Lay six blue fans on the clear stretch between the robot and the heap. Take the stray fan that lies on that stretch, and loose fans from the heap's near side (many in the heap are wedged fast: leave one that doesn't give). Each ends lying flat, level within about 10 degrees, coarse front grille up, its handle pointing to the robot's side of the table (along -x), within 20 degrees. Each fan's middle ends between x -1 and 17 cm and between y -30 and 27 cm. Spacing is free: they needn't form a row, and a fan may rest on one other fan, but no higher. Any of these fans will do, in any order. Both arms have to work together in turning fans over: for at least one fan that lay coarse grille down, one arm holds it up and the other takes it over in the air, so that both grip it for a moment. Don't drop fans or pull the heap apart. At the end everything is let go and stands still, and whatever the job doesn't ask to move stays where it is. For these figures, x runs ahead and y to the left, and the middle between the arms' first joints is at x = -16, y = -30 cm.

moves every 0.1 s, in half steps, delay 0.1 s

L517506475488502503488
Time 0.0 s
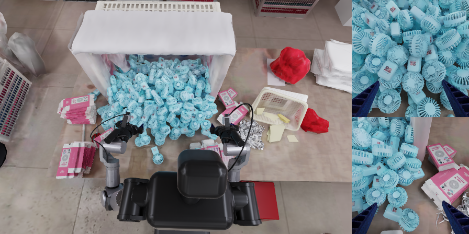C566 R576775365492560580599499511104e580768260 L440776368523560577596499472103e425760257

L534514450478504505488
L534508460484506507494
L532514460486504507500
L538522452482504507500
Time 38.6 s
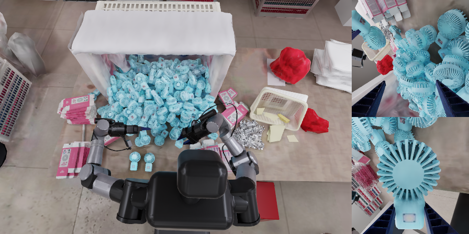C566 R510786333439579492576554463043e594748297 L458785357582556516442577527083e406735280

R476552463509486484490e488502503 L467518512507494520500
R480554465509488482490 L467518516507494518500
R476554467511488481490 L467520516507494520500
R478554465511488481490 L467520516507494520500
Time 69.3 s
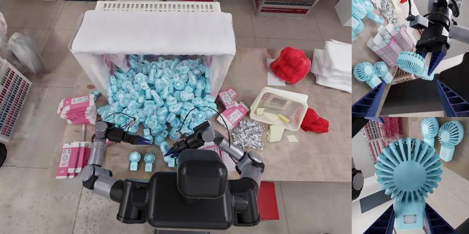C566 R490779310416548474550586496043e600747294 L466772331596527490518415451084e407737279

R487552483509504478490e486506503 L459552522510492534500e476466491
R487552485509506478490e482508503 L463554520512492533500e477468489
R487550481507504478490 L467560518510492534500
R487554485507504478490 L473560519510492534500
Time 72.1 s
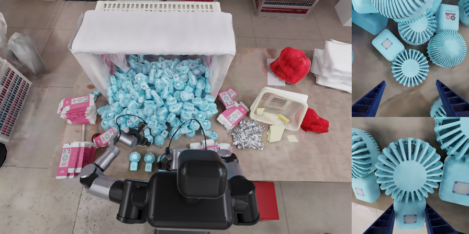C566 R481833301465594503594535498043e569753297 L451823350528592529586489451084e406737277

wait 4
R500500500500500500515 L508528510506496504500
R500500500500500500515 L517554517512490505500
R500500500500500500512 L518544505506494502500
L508532502
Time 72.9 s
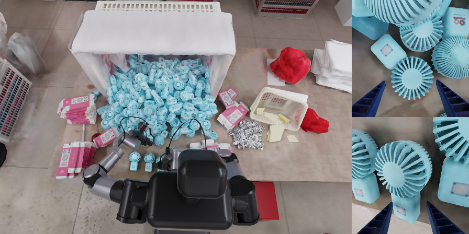C566 R482833301466594503594534498056e569752298 L454831353524591535589494454084e410741277

L505530512
Re499490512 L506526510
Re499488512 L502518506
L500510502500498500460
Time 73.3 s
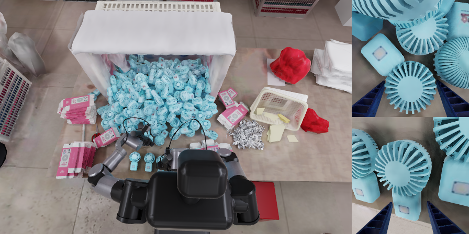C566 R481833301466594503594534498056e569752298 L454836355524591535589494454084e412744278

L500502500500498500460
L498500500500500500460
L500500500500500500460
L500500498500500500460
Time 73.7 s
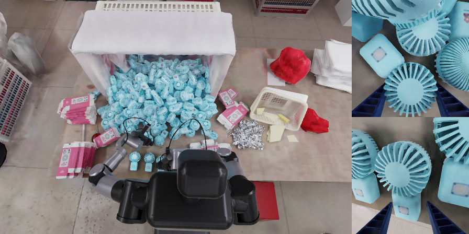C566 R482833301466594503594534498056e569751299 L454836355524591535589494454071e413745278

R508480500 L500486494
R514460501 L502472490
R522428505 L501444486
R530406507 L501424480
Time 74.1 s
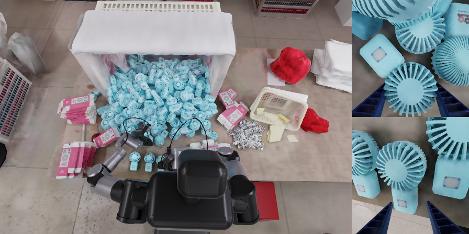C566 R484828301466594503594534497056e572749301 L454832353523591534589494455071e410742277

R535398514 L493406478
R535400520 L489398475
R519440515 L491438486491458484490e485490473
R502480506 L502482496478416467490e513534473
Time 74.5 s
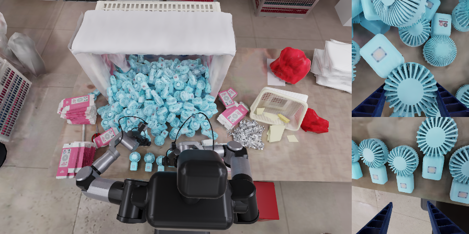C566 R492809304466594503594534497056e580743306 L452814349523591535592492461071e403734273

L502500496474404461490
L496498504476404463490
L498500502476404463490
L496500500474404463490
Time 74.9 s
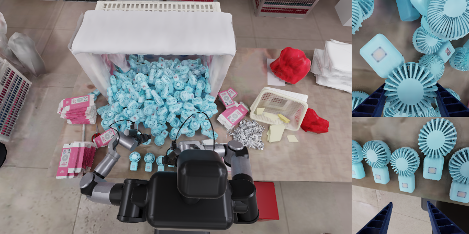C566 R492808304466594503594534498056e581742307 L453813348524591535582462542071e408743267

L496500500474406463490
L496500502476404463490e543550472
L496500500476404463490e549552472
L498498500476404461490
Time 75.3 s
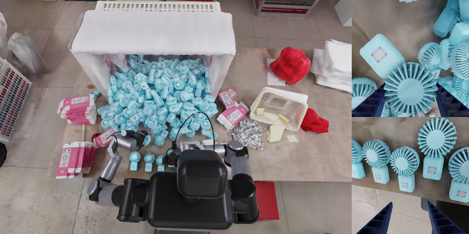C566 R492808304466594503594534498056e581742307 L453814348524591534519461590071e416752263

L498496502476404463490
L500496500474404463490
L500496500487448479490
L498496502500490496490
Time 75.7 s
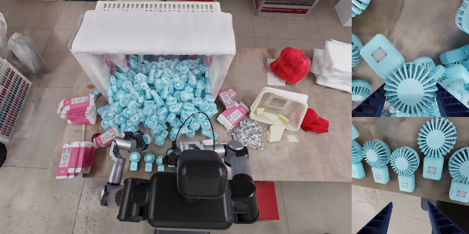C566 R492808304466594503594534498056e581742307 L453814348525591534456479587071e424759259

hold
hold
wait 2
L473480487491492510490
L449460473479484521490
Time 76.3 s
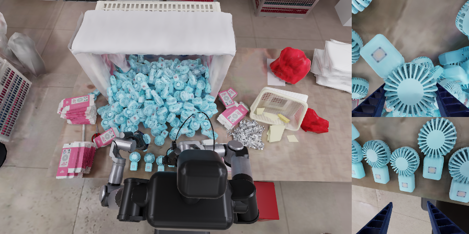C566 R492808304466594503594534498056e581742307 L451813346521593531454481587071e423758260

L443454475481486523490
L445462475485488519490
L451472476487490515490
L449480477485490515490e455458518
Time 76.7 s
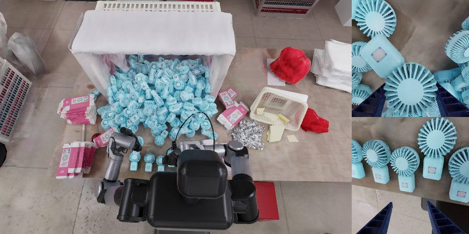C566 R492808304466594503594534498056e581742307 L440806341506598521448485584071e418754264

L442486471483488517490e447448519
L446492471483490517490
L450504468481490515490
L442512467479488515490e473464513
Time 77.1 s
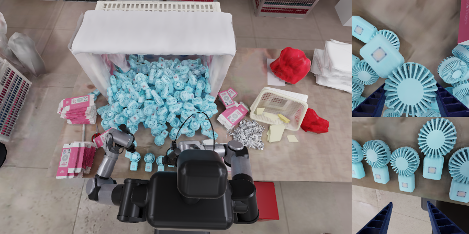C566 R492808304466594503594534498056e581742307 L429803335493599509443488581071e411747267

L446514471483490515490e469458512
L451524472481492515490
L452538468477490515490
L455534474481488513490
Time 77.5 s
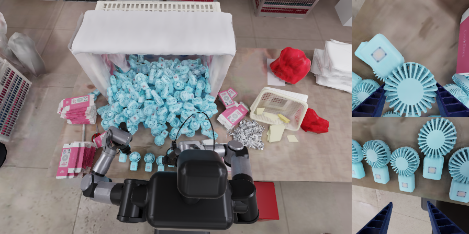C566 R492808304466594503594534498056e581742307 L418807329482598494437493578071e407741270

L465542478481488513490e495480530
L467554480477488515490e502482542
L467550480479492513490
L475554487488494509490
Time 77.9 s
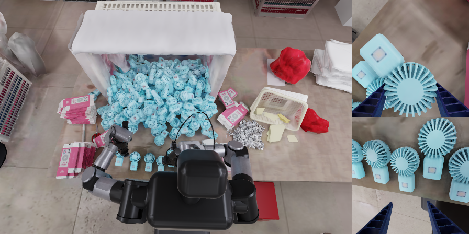C566 R492808304466594503594534498056e581742307 L410818324473593476431498572071e409740277

L481564489494498504490
L487552489494498502490e507502512
L492538492e503496514
L492534498
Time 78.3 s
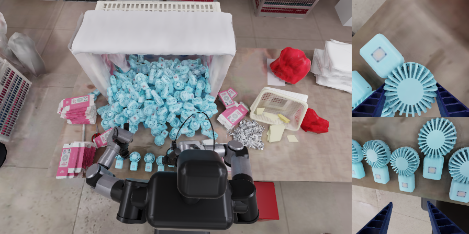C566 R492808304466594503594534498056e581742307 L407828322472592473430499571071e411742279

L496528496
L498520498
L498508500500500500514
L498502500500500500514
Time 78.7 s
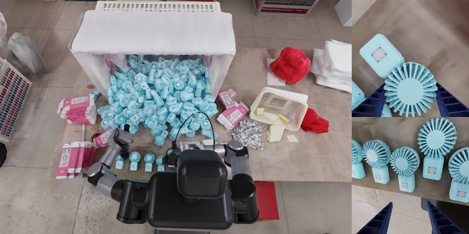C566 R492808304466594503594534498056e581742307 L407833322471592473430499571072e412743280

L498500500500500500511
hold
hold
hold
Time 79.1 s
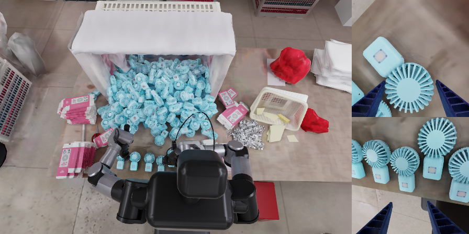C566 R492808304466594503594534498056e581742307 L407833322471592473430499571083e412742281

hold
L506480506
L511462511
L517432525
L522412531e479454527
L518404539e480444533
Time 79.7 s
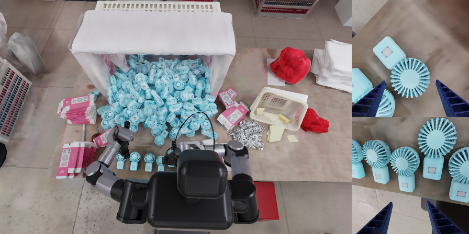C566 R492808304466594503594534498056e581742307 L409823324472592472429500571083e411740282

L512402535
L509442522
L505484512
hold
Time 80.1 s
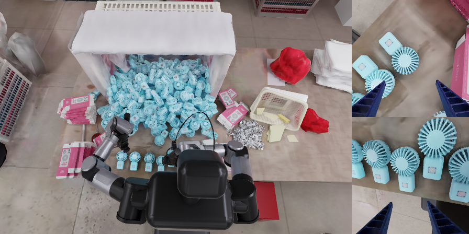C566 R492808304466594503594534498056e581742307 L411808330471592473430499571083e408732287

hold
hold
hold
hold
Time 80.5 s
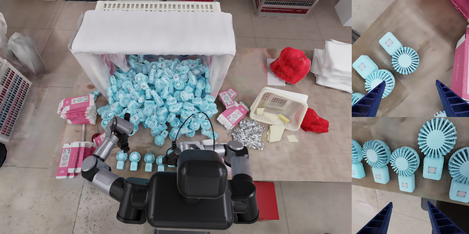C566 R492808304466594503594534498056e581742307 L411808330471592473430499571083e408732287

hold
hold
hold
hold
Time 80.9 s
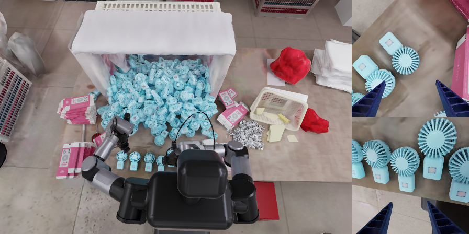C566 R492808304466594503594534498056e581742307 L411808330471592473430499571083e408732287

hold
hold
hold
hold
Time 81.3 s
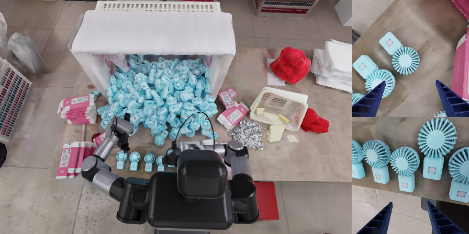C566 R492808304466594503594534498056e581742307 L411808330471592473430499571083e408732287

done
